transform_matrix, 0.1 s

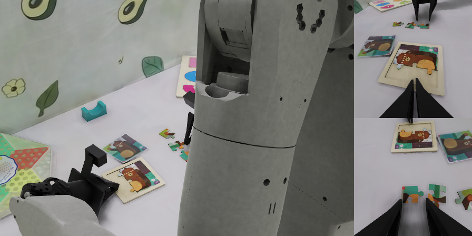R 377 -22 21, 0 73 -68, 99 -7 -7, 38. L 382 206 17, 12 -89 -45, -99 -13 -1, 4. Camera -329 611 823, 61 -51 -61, -64 -77 0
right matrix: 0.100 0.995 -0.001 0.377 0.677 -0.067 0.733 -0.022 0.729 -0.074 -0.680 0.021; gripper: 0.038
left matrix: 0.044 -0.992 0.119 0.382 -0.447 -0.126 -0.885 0.206 0.893 -0.014 -0.449 0.017; gripper: 0.004

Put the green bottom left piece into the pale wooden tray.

right matrix: 0.097 0.995 -0.001 0.375 0.676 -0.066 0.734 -0.019 0.730 -0.072 -0.679 0.020; gripper: 0.039
left matrix: 0.057 -0.992 0.117 0.381 -0.452 -0.130 -0.883 0.206 0.890 -0.002 -0.455 0.016
